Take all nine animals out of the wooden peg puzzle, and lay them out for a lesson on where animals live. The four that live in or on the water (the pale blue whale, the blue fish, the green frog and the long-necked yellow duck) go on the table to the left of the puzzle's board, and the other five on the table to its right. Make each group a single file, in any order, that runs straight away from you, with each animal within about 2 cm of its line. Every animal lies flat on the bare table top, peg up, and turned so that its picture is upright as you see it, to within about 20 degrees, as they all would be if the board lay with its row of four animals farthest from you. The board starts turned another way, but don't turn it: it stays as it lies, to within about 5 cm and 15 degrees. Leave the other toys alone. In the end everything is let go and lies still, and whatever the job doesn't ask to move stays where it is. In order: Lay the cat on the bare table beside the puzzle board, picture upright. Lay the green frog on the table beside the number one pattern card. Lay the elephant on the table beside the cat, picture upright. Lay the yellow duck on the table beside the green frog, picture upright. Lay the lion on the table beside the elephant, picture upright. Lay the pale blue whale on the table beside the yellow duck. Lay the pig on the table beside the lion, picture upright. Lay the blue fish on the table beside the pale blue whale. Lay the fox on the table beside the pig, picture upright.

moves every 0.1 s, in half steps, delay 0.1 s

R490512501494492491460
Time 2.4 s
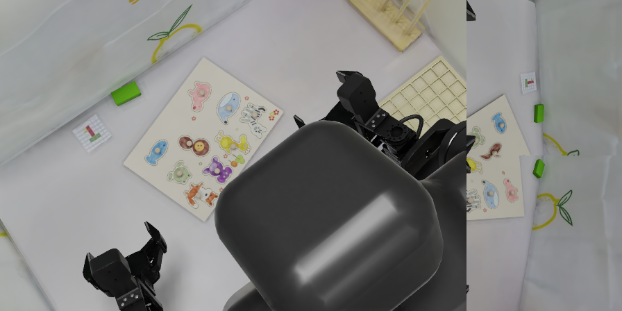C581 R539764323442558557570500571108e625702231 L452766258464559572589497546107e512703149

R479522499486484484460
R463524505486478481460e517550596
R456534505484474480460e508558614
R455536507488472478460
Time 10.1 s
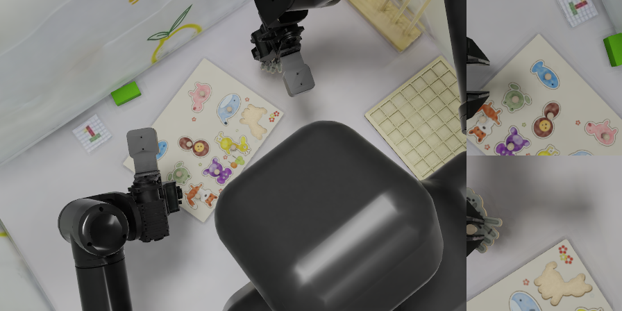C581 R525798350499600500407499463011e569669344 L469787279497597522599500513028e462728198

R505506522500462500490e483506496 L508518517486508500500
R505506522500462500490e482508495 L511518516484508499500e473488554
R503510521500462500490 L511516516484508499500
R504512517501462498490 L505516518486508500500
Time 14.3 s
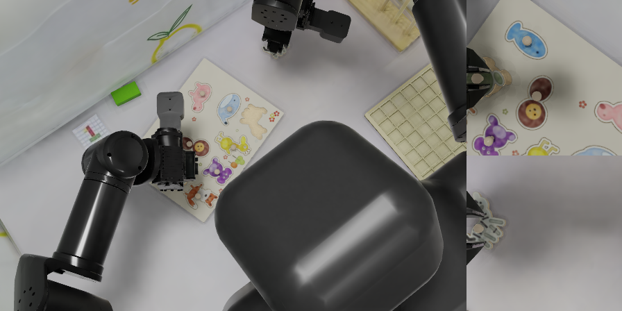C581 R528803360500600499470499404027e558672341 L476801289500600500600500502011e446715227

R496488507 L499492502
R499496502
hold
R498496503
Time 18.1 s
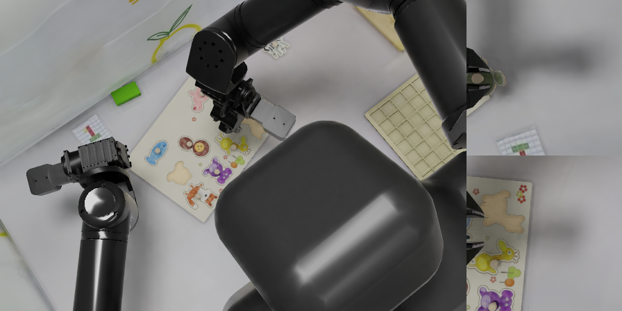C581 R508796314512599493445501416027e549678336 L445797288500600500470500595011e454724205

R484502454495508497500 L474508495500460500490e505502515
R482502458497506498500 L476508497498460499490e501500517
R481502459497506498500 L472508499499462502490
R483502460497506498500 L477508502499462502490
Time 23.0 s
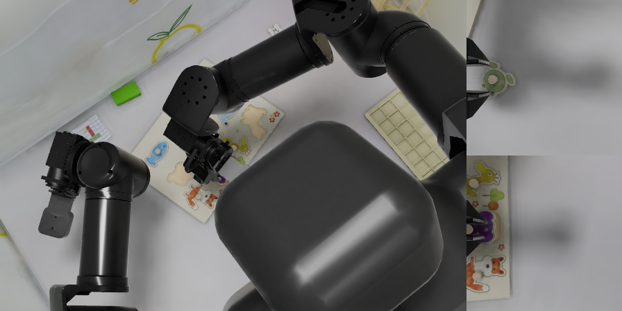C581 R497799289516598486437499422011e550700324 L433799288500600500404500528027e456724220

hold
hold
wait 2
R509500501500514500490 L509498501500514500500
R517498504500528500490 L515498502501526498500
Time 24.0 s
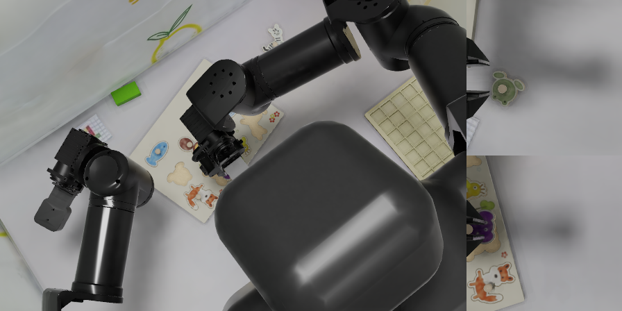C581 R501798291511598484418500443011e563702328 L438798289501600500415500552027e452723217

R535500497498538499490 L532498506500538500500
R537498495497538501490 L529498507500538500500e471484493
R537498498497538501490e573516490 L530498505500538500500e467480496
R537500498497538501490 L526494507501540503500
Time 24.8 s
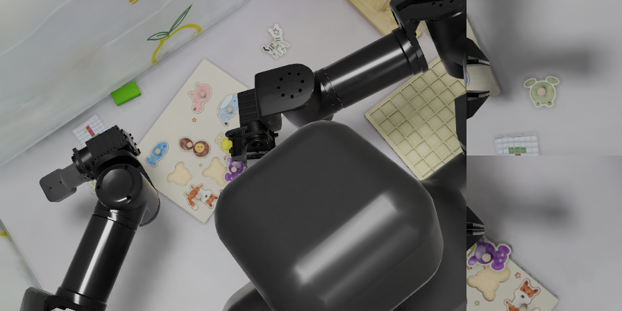C581 R515797293500598481400500498000e589706326 L450797291501600500455500589027e445718213

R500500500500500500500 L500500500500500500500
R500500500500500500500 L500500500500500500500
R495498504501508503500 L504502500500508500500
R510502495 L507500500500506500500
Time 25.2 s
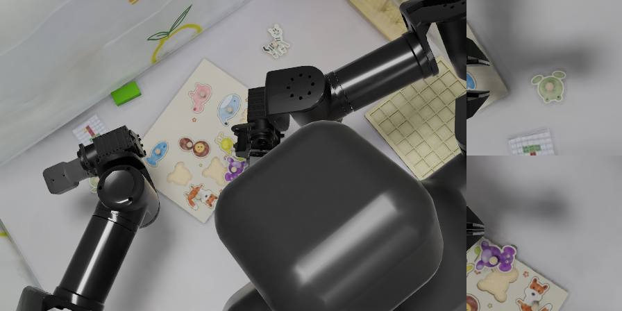C581 R516797294498598481400499508000e593706325 L452797292500600500463500593027e444718213

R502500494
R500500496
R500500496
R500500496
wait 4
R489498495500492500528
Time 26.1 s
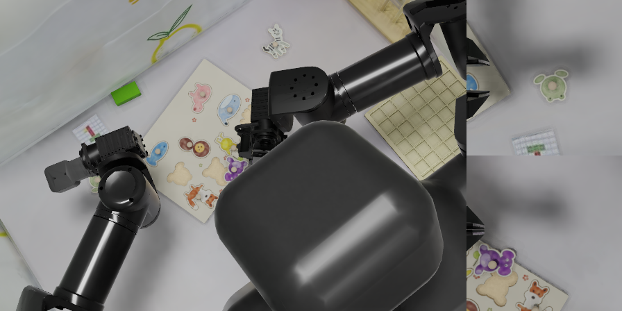C581 R517797294498598480400500509000e594706325 L453797292500600500464500593027e443718213

R479496492500482500528
R471496493500474500521
R470498495500472500506
R472498496500474500500
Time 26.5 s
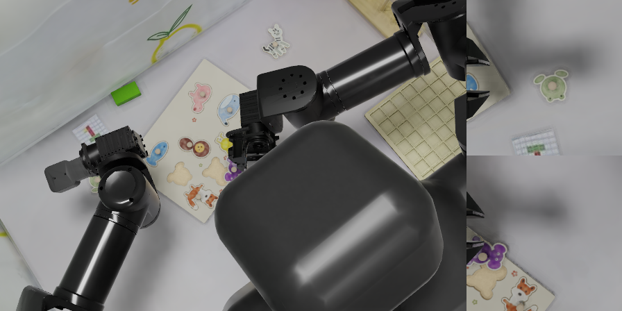C581 R513796291501598479400499495026e589707326 L453797292500600500464500593027e443718213

R474500495500476500500
R486502500500486500500
R488502500
R489504498
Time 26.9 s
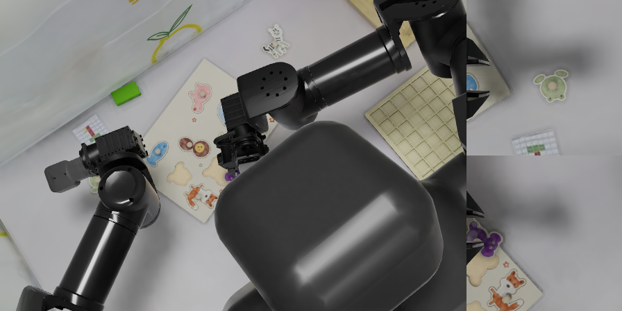C581 R509796290503598479402499481026e582706327 L453797292500600500464500593027e443718213

R486504496
R487504499
R488504497
R488504497
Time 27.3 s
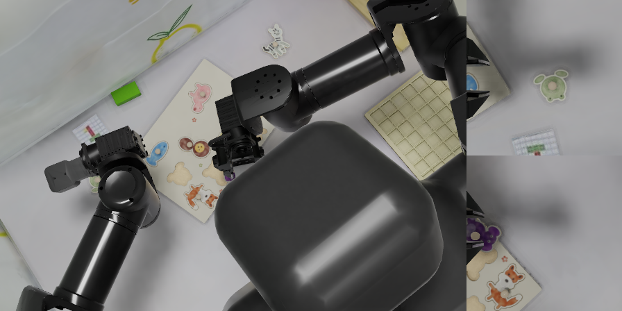C581 R507797289503598478402499481026e580707326 L453797292500600500464500593027e443718213

R491504499
R494502501
hold
hold
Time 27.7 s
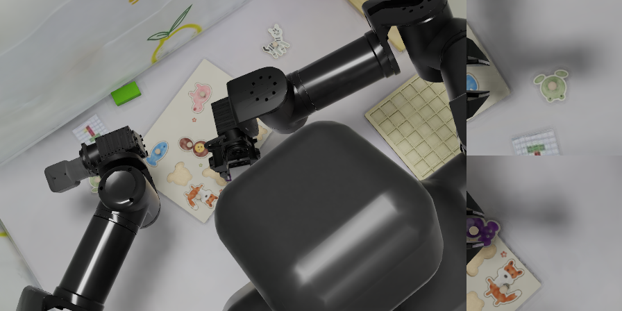C581 R505797289503598478402499481026e578708325 L453797292500600500464500593027e443718213

hold
R500518504
R498534506503502499500
R501538503
R501536498
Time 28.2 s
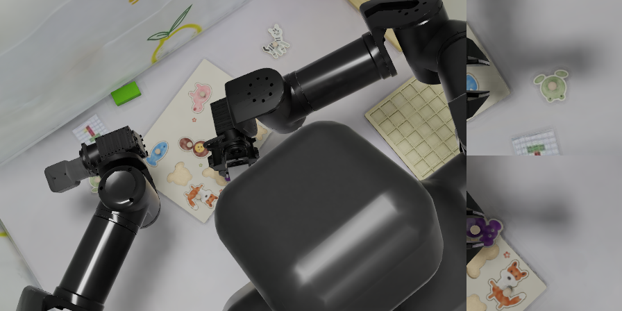C581 R505801290503598480402499482026e577709325 L453797292500600500464500593027e443718213

R501526498
R501518498
R499510497500498500473
R501506498500498500473
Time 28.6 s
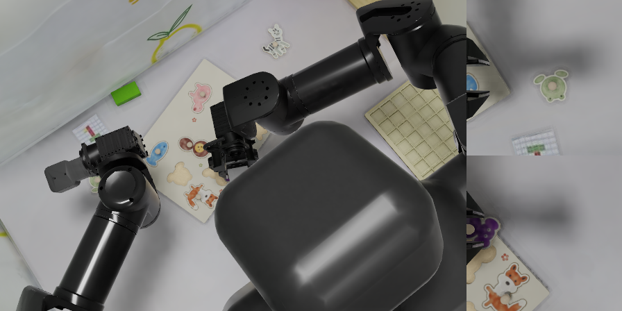C581 R505806290503598480402500482021e576710323 L453797292500600500464500593027e443718213

R501502498500500500484
R501500498500500500489
R501496498500500500489
R501490498500500500489
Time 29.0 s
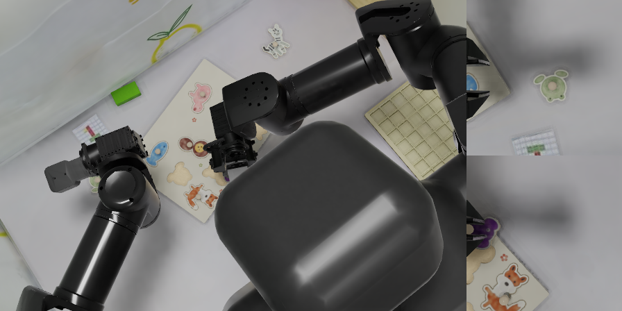C581 R504806290503598480402500482011e575710323 L453797292500600500464500593027e443718213

R502480501
R499470502
R496464502
R496460502
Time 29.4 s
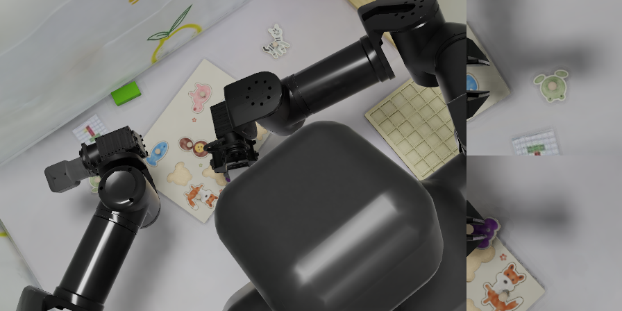C581 R505802289504598480402500482011e577709324 L453797292500600500464500593027e443718213

R498474503
R497490505
hold
hold
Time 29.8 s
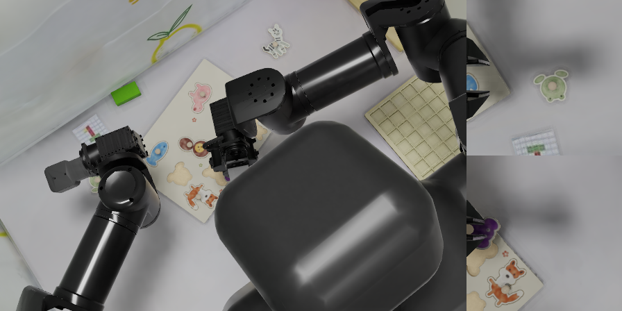C581 R505798289503598480402500482011e578708325 L453797292500600500464500593027e443718213

hold
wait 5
R506500509500514500490 L506498502500514500500
R511498519500526500490 L515498502500526500500
R520498525499534502490 L522494507499534502500
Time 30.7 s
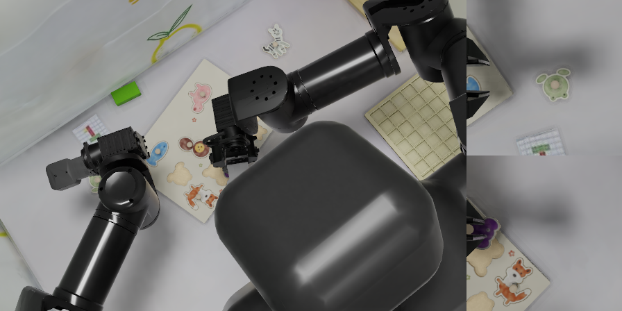C581 R505798292502598480401500489011e580708326 L454797292501600500471500596027e443717213

R523496531499538502490 L528494508499538502500
R526498533498538499490 L530494512500538500500
R524496532498538499490 L530494509500538500500e479480518
R523496534499540502490 L528494508500538500500e480478520
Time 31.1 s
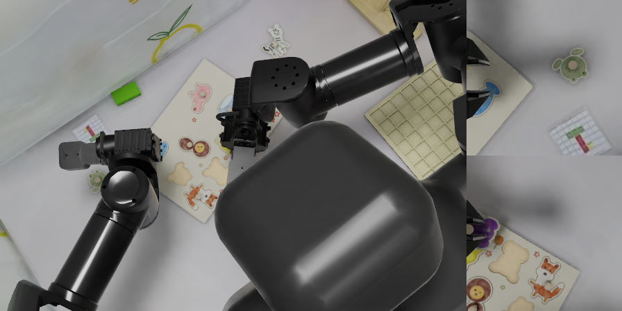C581 R509797299496598480401500516011e589707325 L461796293501600499497501600027e441715215

R525498535499540502490 L527494510502540501500
R526500533498538499490 L529496511502540501500
R524500532500538500490 L529496511502538501500
R523498534500538500490 L530496512502538501500
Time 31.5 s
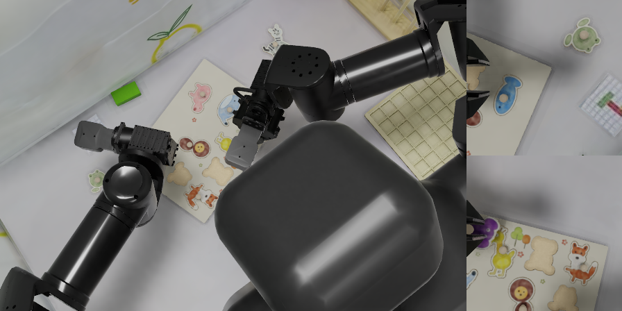C581 R514796308491598482410499544011e597707324 L467795294500600499526501596027e438712219

R526498533498538499490 L530498512502538501500
R522500536499540502490 L529498511500538500500
R523502534499540502490e531508477 L529498511500538500500
R526502533500538500490 L529498511502538501500
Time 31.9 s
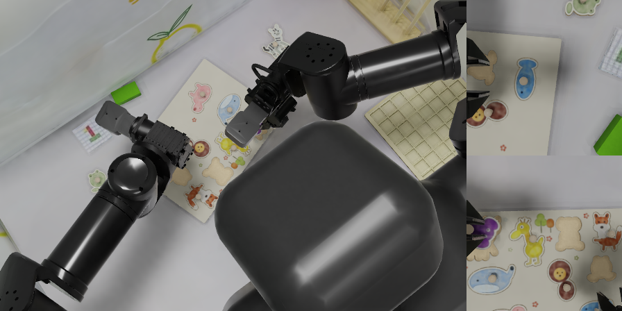C581 R519796316485598485426499568011e603707321 L474795296500600499552500585027e437710224

R525502535500538500490 L530498512502538501500e499482539
R525502535498540499490 L530500512500538500500e499480542
R524502537500540500490 L527498513501540503500
R522502536500538500490 L527500510501540503500
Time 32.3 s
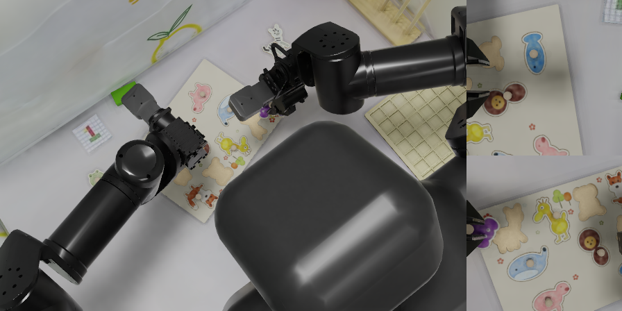C581 R524796324482598490449499586011e608708317 L481795297500600499574500567027e438707231

R523504534499538502490 L529500511500538500500
R522506536499540502490 L529500511500538500500
R525508535498540499490 L527500513502538501500
R523508534500540500490 L529502511502538501500
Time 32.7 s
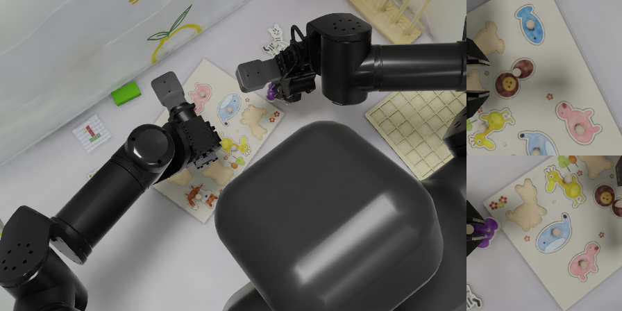C581 R529797333480598496475499597011e611710313 L488795298500600499590500543027e440705239

R522510536500540500490 L529502511500538500500
R524512532498540499490 L529502511500538500500
R521512530499540502490 L527502513501538503500
R517514525499540502490 L527502510501538503500e531496534
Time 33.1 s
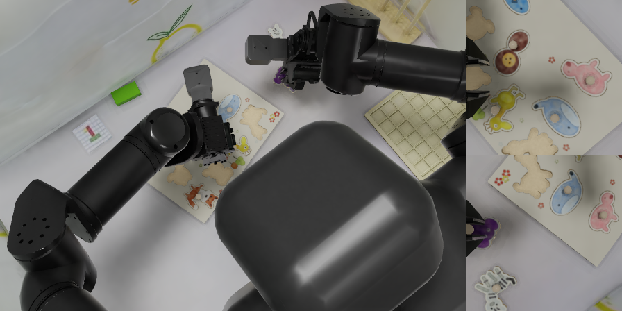C581 R533798340480598501500499600011e611714308 L494796300500600500598500519027e444702246

R518516521498540499490 L529502511500538500500e533498530
R514516516498540499490 L527504510501534498500
R510514514499540502490 L522502510500532500500
R505510503499524502490 L508502505499518502500
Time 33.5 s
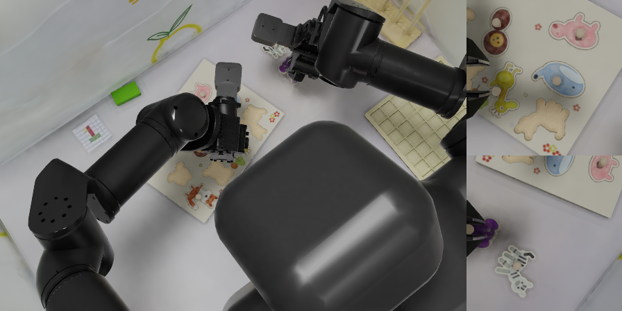C581 R536801346481598508532498595011e606720300 L501797301500600500599500488027e451701253

R504512500497512501490 L503500507
R507514504498510499490 L505502503
R506514506500510500490 L510502504
R505512503500510500490 L510504504e510514495
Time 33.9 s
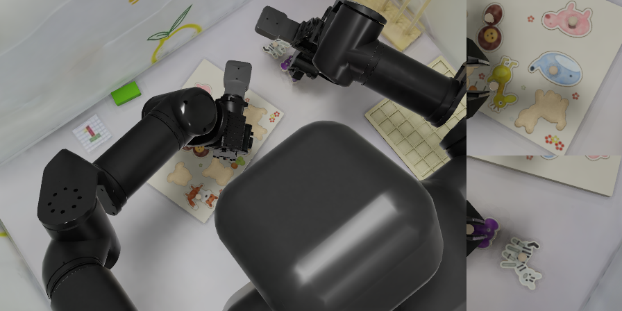C581 R537803347481598509542500591011e603723296 L502797302499600500599501483027e453701256

R505514503500510500490 L508504503e509514494
R505514503500510500490 L513502501
R503510502500508500490 L508500503
R500506500 L503500502
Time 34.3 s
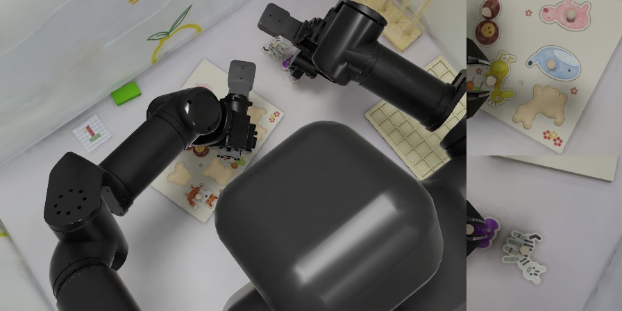C581 R538805349482598510548500588011e601725294 L504798302499600500599501483027e455702255

hold
hold
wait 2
R501506498 L501516498
R501510498 L502532497
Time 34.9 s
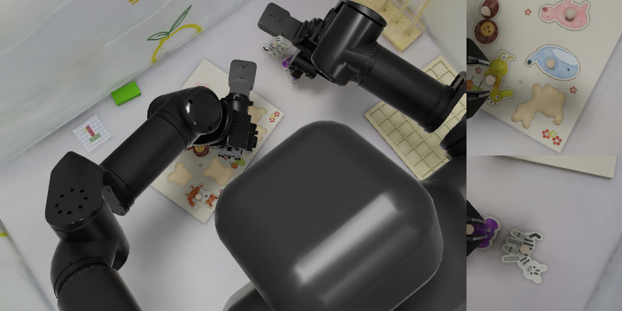C581 R538806349482598511549500587011e601725293 L504798303499600500599501483027e456703256

R501510498 L502536494
R501508498 L500532496
R500506500 L499524497
R499504497 L499518497e510514492
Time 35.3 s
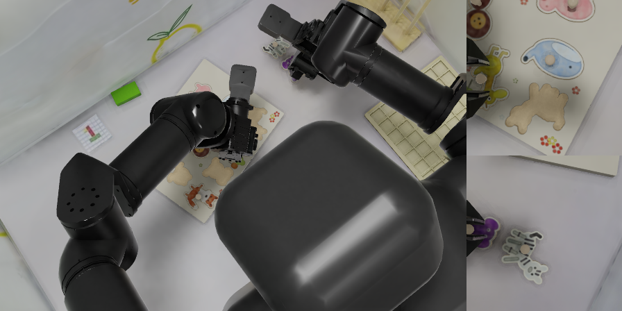C581 R538807349482598511549500587011e601725293 L504805302499600500599501483027e459704256

R499502497501500498517 L500510500500498500472e506514490
R498500499500498500517 L504504498499498497472
R499500497498498499514 L501500498500500500483
R500498500500500500505 L499500497500500500489
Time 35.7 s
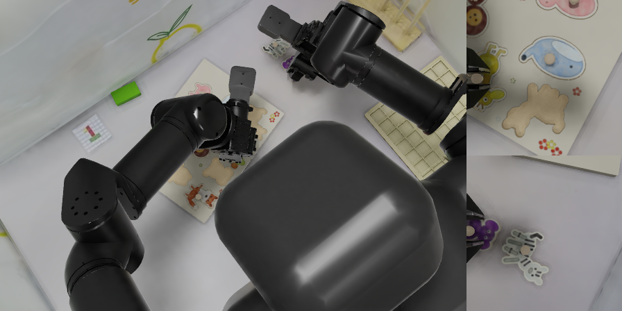C581 R538808349482598511549499587024e600725293 L504806302499600500599501484011e460706255

R500494500 L501494498500500500489
R498490499 L500488500500500500489
R501480498 L500478500
R500470500 L499470502
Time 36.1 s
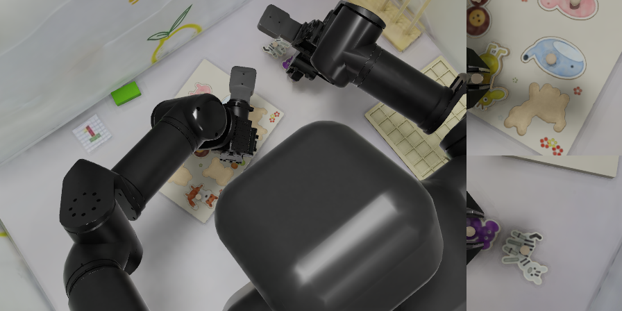C581 R538806348482598511549499587027e601725293 L505805302499600500599501484011e459706254

R502464501 L498464503
R500462500 L499460502
R501476503 L499476502e492504490
R499492502 L501492503e500508493
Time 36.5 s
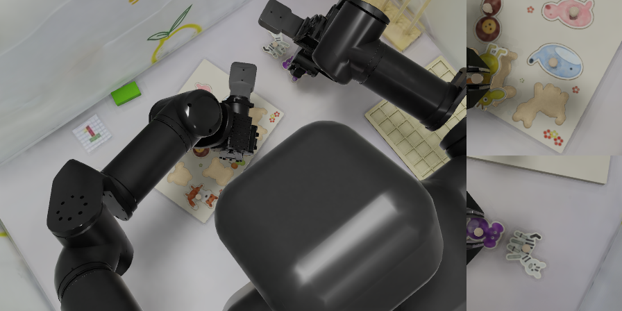C581 R538800348482598511549499587027e602724294 L504798302499600500599501484011e456705254

hold
hold
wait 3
R493496496500496500500 L490498496500488500490
R485496490500494500500 L483498494500474500490
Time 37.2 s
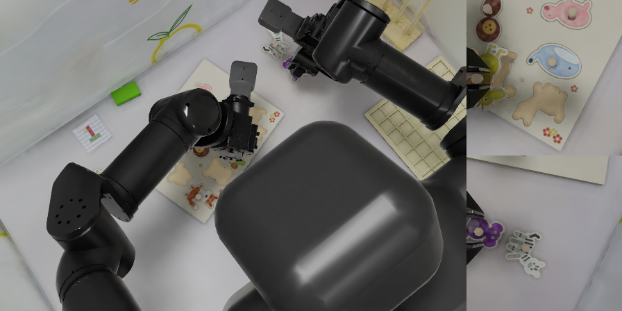C581 R538799348482598511548499587027e602724294 L504798302499600500599501486011e456706252

R475496484501492503500 L477500488499466497490
R471496479501492503500 L476498485499462497490
R467496477501492503500 L473496483501460498490
R467496477501492503500 L476496482501462498490
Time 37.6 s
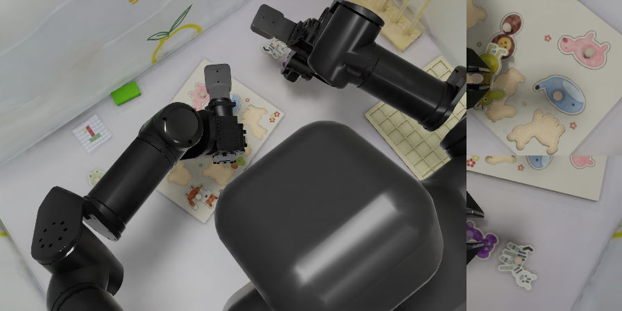C581 R533798345480598510544500590027e601724294 L498797300499600500599501511011e451709244

R467496477503492502500 L476498482499462497490
R467496477503490502500 L475498484499460497490
R467498474501490503500 L473498483499460497490
R469496478501492503500 L476498482499462497490
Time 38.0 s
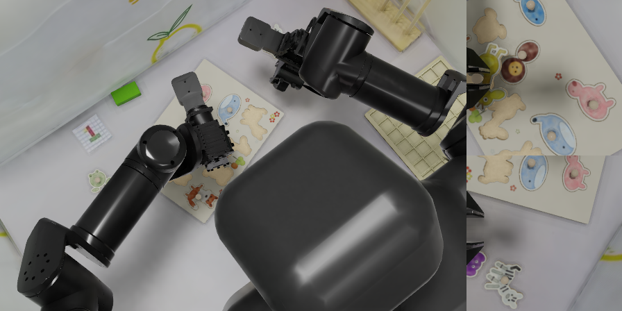C581 R527798340478597510539499592027e599725294 L492797297499600500592501539011e446713234

R466496478501492503500 L475498484500462500490
R466496478502492504500 L475498484500460500490
R467498477502492504500 L475498484501460498490
R466498476501490503500 L473498483499462497490
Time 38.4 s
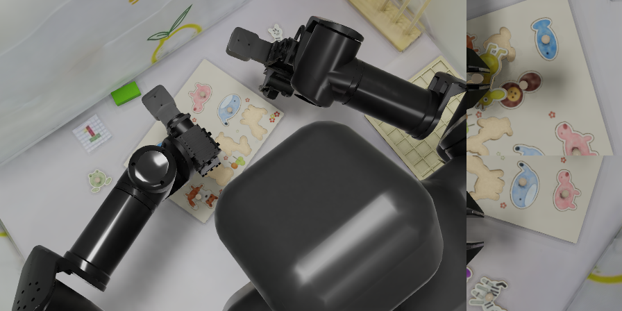C581 R521797336476597509533499594027e597726293 L486796294499600500577501564011e444715225

R467498477501490503500 L473500483499462497490
R466496478501492503500 L473500483501460498490
R467498477501492503500 L473500483500460500490e491498470
R466498478502492504500 L473500483500462500490e489496476
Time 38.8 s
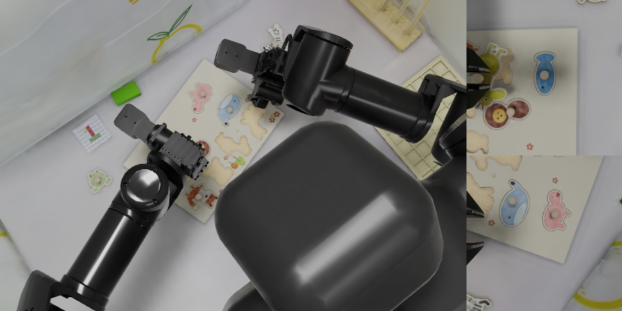C581 R515796331473596508528500596027e595727293 L479796291500600500555500583011e443717217

R466500478502492504500 L472498484500464500490
R466500476501490503500 L473500483501462498490
R467498477501490503500 L473502483501460498490
R466498478501492503500 L472502484500460500490
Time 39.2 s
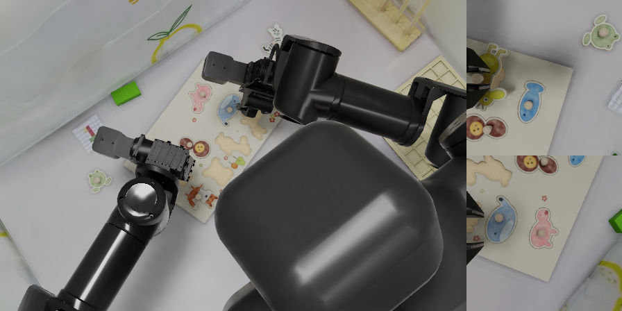C581 R509796327471595507522500598027e592727293 L473796288499600500530500595011e442717211

R467500477501492503500 L472502484498462499490
R467500477501492503500 L472502484499462497490e496498483
R467500477501492503500 L470502483501460498490e495498485
R466500478502492504500 L469502485502462501490
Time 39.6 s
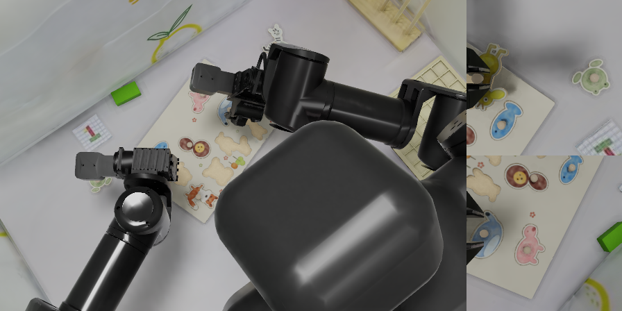C581 R502796322469595505516500599027e589728293 L466796285500600500501500600011e443718207

R466500478502490504500 L474504486500462500490
R467502477501490503500 L472504484500460500490
R467500477501492503500 L474504486501460498490
R467500477501492503500 L474506486501462498490
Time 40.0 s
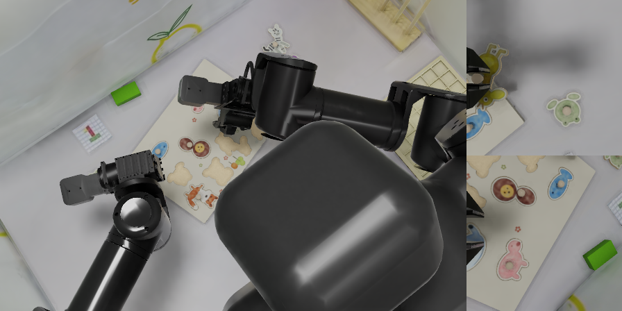C581 R496796318467594504510499599027e586728293 L459797282499600500473500596011e444719204

R467502477501492503500 L473506487501462498490e501502498
R466502478501492503500 L471508486500460500490e502500501
R466502478501490503500e482496513 L468508487499462502490
R466502478501490503500e484496514 L473510487500462500490
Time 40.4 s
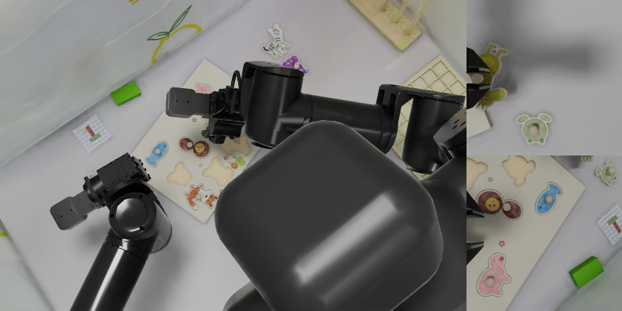C581 R490796313465594502505500600027e582728293 L453798279500600500447500585011e446720203

R471502482501492503500 L475514487501460498490
R472504480501494503500 L477516488501460498490
R483502486 L487510491498476499490
R485502490 L490510494498476499490
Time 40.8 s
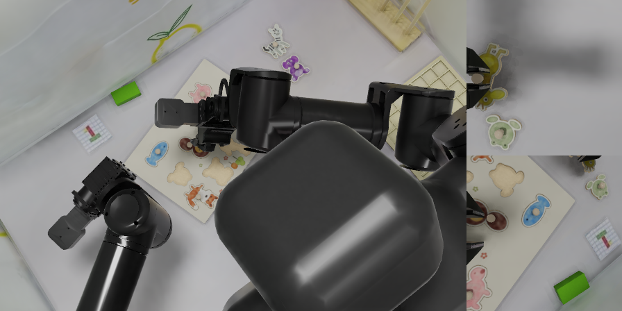C581 R484797309463593500500500600027e579728295 L448801277500600500427500568011e450722203

R484504492 L489510495500468500490
R487502491 L493508496500476500490
R488502492 L498510496500486500490
R488502492e493498507 L496512495500488500490
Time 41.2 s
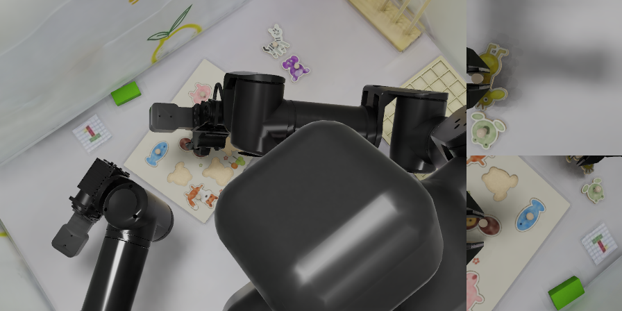C581 R482797308463593500499500600027e577728294 L446802276500600500417500555011e453724205

R488502490e492496509 L498512496500488500490
R489502495 L495512497500488500490
R490504494 L498512496499488497490
R488502492 L496510495498490499490
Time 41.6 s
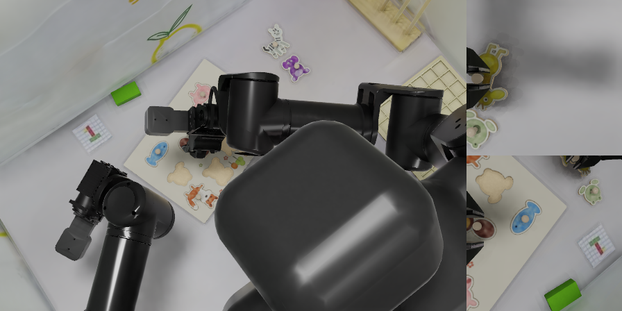C581 R480798306463593500500499600027e575728295 L445804276500600500412500548011e455725205

R493500496 L499506497
hold
hold
hold
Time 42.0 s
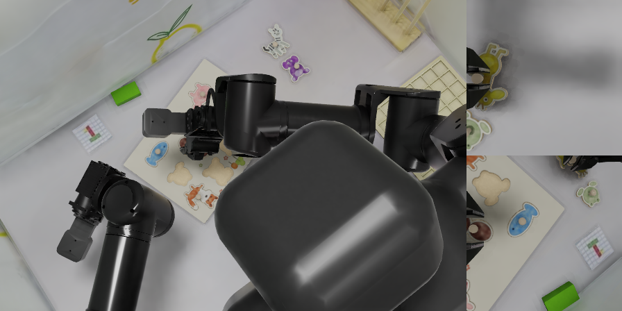C581 R479798306463593500499500600027e574728294 L445805275500600499411501545011e456725206

hold
R497518498 L500506500
R498534496 L500510500
R503540495 L501510498
R503536495 L501508498
R502526497 L502506501
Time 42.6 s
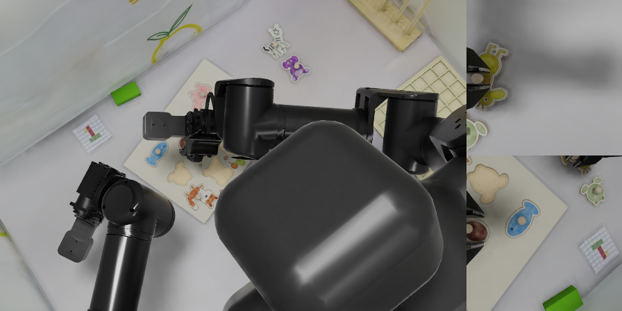C581 R478803305463593501499499600027e574728293 L444807275500600499411500545011e457726206

R504520498e501496510 L502504501
R501512498500500500473e503496514 L502502501503500499517e510504495
R501506506500498500472 L502500501503500499517e510504495
R501500503500500500483 L506500499501500498514
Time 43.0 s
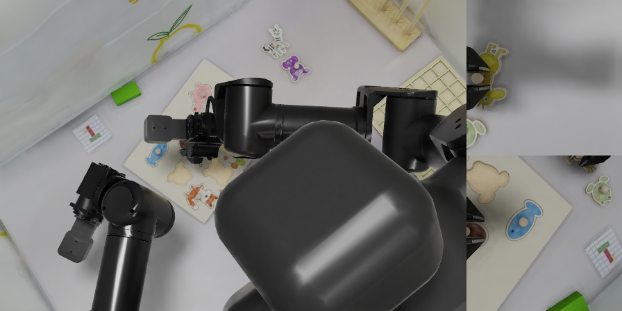C581 R478806305463593500499499600014e573728294 L444807275500600500411500545018e457726206

R503500502500500500489
R503496499500500500489 L501492503
R503490499500500500489 L499488502
R503480499 L497478501
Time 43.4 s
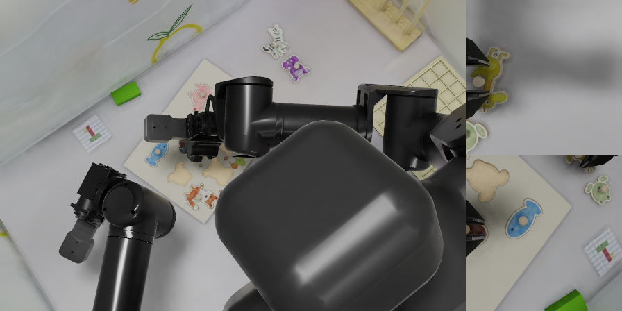C581 R478806305462593500499499600011e574727295 L445807275501600500411500545026e457726205

R502472501e504494517 L498470499
R502466501e501492520 L499464502
R498460506 L499462502
R498476503 L498476503
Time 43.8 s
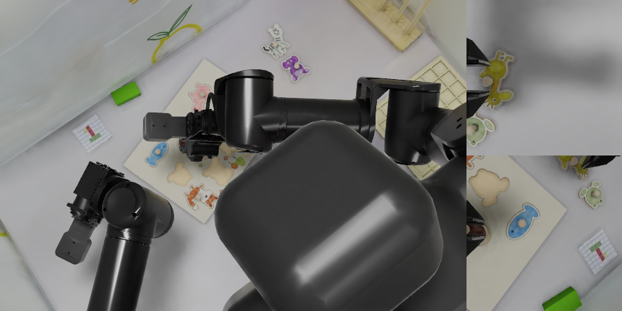C581 R479800304463593500499500600011e574727297 L445801275501600500411501545026e455725205

R500490504 L498492503
R502500504
hold
hold
